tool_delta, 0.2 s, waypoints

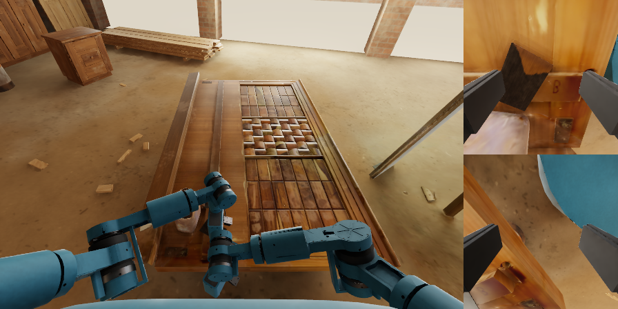R -26 825 262, -1 100 -1, -49 -1 -87, 72. L -50 802 431, 1 100 -1, -1 -1 -100, 72. Base. Camera 891, 0 68 74, 100 -1 0

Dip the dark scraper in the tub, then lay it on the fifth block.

R500500500 L500500500500500500500 B510500500
